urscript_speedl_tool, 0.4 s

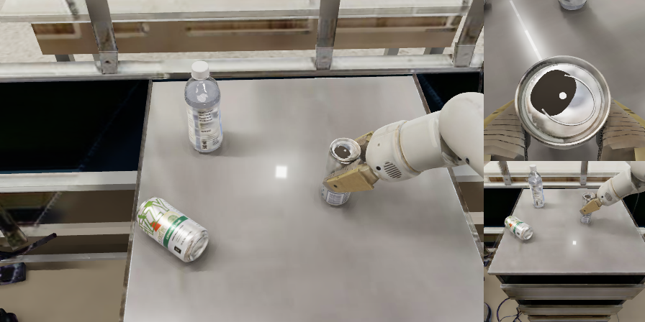R 164 699 549, -65 69 30, 42 0 91, 59. Camera 771, 0 78 63, 100 0 0

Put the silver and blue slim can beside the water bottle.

speedl(in_tool([0.029, -0.001, -0.026, 0.00, 0.01, 0.00]), a=5)
rq_move(178)
